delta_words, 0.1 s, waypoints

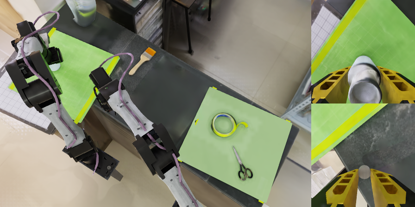R -169 970 381, -13 96 24, 86 0 50, 23. L -439 955 561, -9 95 30, 95 0 30, 51. Camera 1009, 0 93 36, 100 0 0

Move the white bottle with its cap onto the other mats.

R left 3 down 20 near 5 tipnear 2 tipright 1 close 3 L left 2 down 2 away 4 tipaway 1 close 4
